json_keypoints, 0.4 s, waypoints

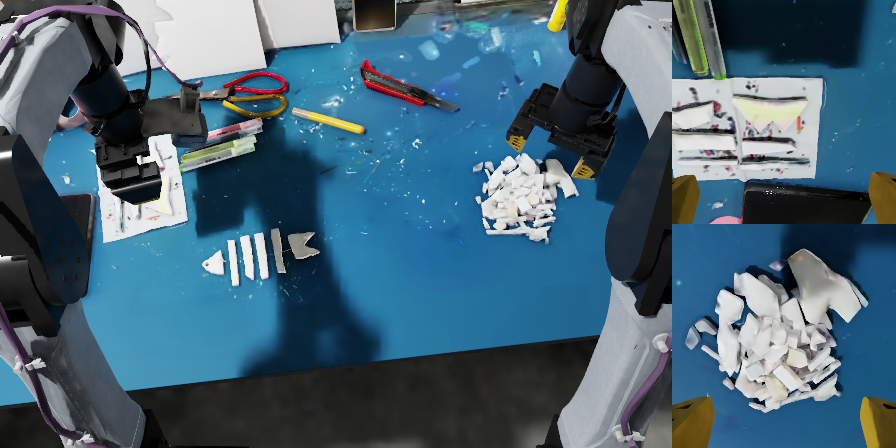R 408 -267 93, -2 1 -100, -51 -86 0, 69. L 384 281 113, -1 1 -100, -96 -29 1, 82. Camera 0 -5 719, 44 4 -90, 2 -100 -3
{"right": {"points": [410.6, -268.2, 213.4, 430.9, -228.9, 93.3, 385.4, -305.7, 93.6]}, "left": {"points": [385.2, 279.8, 232.6, 335.0, 265.8, 113.2, 432.1, 295.3, 112.1]}}

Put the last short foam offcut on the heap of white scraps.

{"right": {"points": [404.1, -268.8, 229.8, 425.1, -229.9, 109.4, 379.8, -308.2, 110.2]}, "left": {"points": [385.1, 279.7, 232.6, 334.5, 265.7, 113.3, 432.0, 295.3, 111.9]}}
